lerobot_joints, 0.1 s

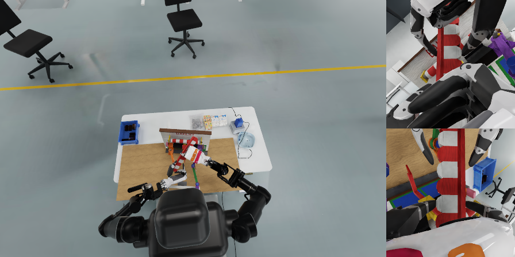R joints 35 -27 39 96 -146 -14 6, 393 21 284, 36 58 -73, 8 76 64, 39, tips -25 115 190, -27 173 197, -32 130 140, -50 131 137, -69 135 136. L joints -5 23 -49 -118 -88 25 -12, 351 52 253, 99 -16 0, -12 -75 -65, 48, tips 26 114 192, 27 179 197, 33 132 138, 50 134 137, 68 137 134. Camera 8 -25 1314, 49 -1 -87, -2 -100 0
{"right_j1.pos": 35.1, "right_j2.pos": -27.0, "right_j3.pos": 38.7, "right_j4.pos": 95.5, "right_j5.pos": -145.7, "right_j6.pos": -13.9, "right_j7.pos": 5.8, "right_grip.pos": 39, "right_thumb_x.pos": -25.3, "right_thumb_y.pos": 115.1, "right_thumb_z.pos": 189.9, "right_index_x.pos": -26.9, "right_index_y.pos": 173.1, "right_index_z.pos": 197.0, "right_middle_x.pos": -32.5, "right_middle_y.pos": 129.8, "right_middle_z.pos": 140.0, "right_ring_x.pos": -50.0, "right_ring_y.pos": 130.8, "right_ring_z.pos": 137.4, "right_little_x.pos": -69.3, "right_little_y.pos": 135.4, "right_little_z.pos": 136.0, "left_j1.pos": -5.4, "left_j2.pos": 22.7, "left_j3.pos": -48.6, "left_j4.pos": -118.2, "left_j5.pos": -88.1, "left_j6.pos": 25.1, "left_j7.pos": -11.6, "left_grip.pos": 48, "left_thumb_x.pos": 25.6, "left_thumb_y.pos": 113.9, "left_thumb_z.pos": 191.6, "left_index_x.pos": 26.8, "left_index_y.pos": 179.1, "left_index_z.pos": 196.8, "left_middle_x.pos": 32.8, "left_middle_y.pos": 132.1, "left_middle_z.pos": 138.5, "left_ring_x.pos": 49.8, "left_ring_y.pos": 134.0, "left_ring_z.pos": 136.9, "left_little_x.pos": 68.3, "left_little_y.pos": 136.7, "left_little_z.pos": 134.5}

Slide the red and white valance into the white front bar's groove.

{"right_j1.pos": 35.1, "right_j2.pos": -27.0, "right_j3.pos": 38.7, "right_j4.pos": 95.5, "right_j5.pos": -145.7, "right_j6.pos": -13.9, "right_j7.pos": 5.8, "right_grip.pos": 0, "right_thumb_x.pos": -25.3, "right_thumb_y.pos": 115.0, "right_thumb_z.pos": 189.9, "right_index_x.pos": -26.9, "right_index_y.pos": 173.0, "right_index_z.pos": 197.0, "right_middle_x.pos": -32.5, "right_middle_y.pos": 129.8, "right_middle_z.pos": 140.0, "right_ring_x.pos": -50.0, "right_ring_y.pos": 130.8, "right_ring_z.pos": 137.4, "right_little_x.pos": -69.3, "right_little_y.pos": 135.4, "right_little_z.pos": 136.0, "left_j1.pos": -7.7, "left_j2.pos": 23.6, "left_j3.pos": -47.2, "left_j4.pos": -117.4, "left_j5.pos": -89.6, "left_j6.pos": 23.7, "left_j7.pos": -11.8, "left_grip.pos": 53, "left_thumb_x.pos": 25.6, "left_thumb_y.pos": 114.4, "left_thumb_z.pos": 191.6, "left_index_x.pos": 26.8, "left_index_y.pos": 178.3, "left_index_z.pos": 196.6, "left_middle_x.pos": 32.8, "left_middle_y.pos": 132.1, "left_middle_z.pos": 138.5, "left_ring_x.pos": 49.8, "left_ring_y.pos": 134.0, "left_ring_z.pos": 136.9, "left_little_x.pos": 68.3, "left_little_y.pos": 136.7, "left_little_z.pos": 134.5}
